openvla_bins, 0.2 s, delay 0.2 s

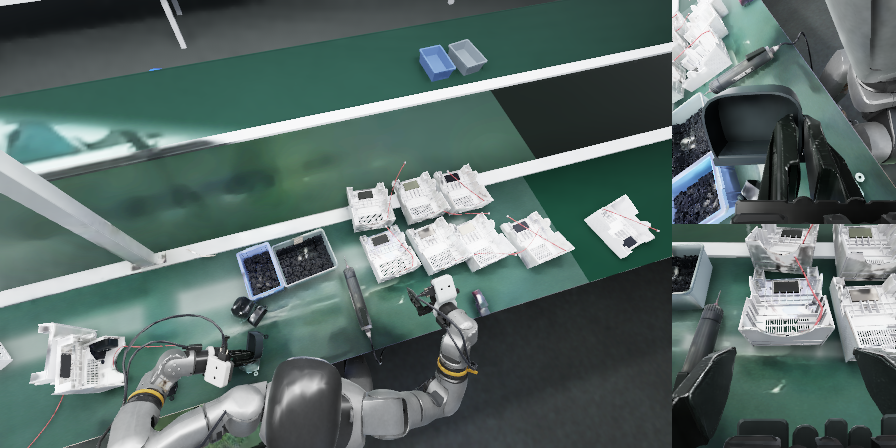R 239 169 874, -30 -41 86, 94 -29 19, 82. L -203 320 770, 85 12 52, -10 99 -6, 5. Camera 1031, 2 -42 -91

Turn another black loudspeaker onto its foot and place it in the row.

128 128 128 128 128 128 255 136 128 129 139 148 114 0
